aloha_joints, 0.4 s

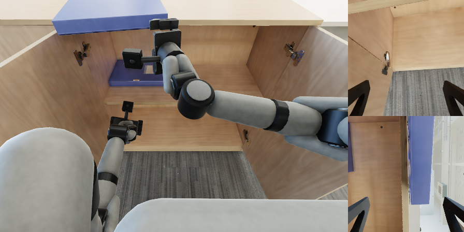R joints -43 20 -68 -122 -58 61 -17, 551 112 -3, 93 37 -1, 2 -2 100, 89. L joints 7 14 1 -98 1 40 -1, 584 279 -420, 73 11 -67, -1 -98 -18, 89. Torso joints 381. Base. Camera 67 61 208, 67 0 -74, 1 -100 0
[0.118, 0.245, 0.015, -1.703, 0.011, 0.694, -0.014, 0.99, -0.758, 0.354, -1.192, -2.129, -1.017, 1.067, -0.293, 0.99, 0.381, 0.000, 0.000, 0.000]

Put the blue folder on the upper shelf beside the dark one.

[0.118, 0.245, 0.015, -1.703, 0.011, 0.694, -0.014, 0.99, -0.822, 0.092, -1.155, -1.839, -1.020, 1.044, -0.331, 0.99, 0.381, 0.000, 0.000, 0.000]
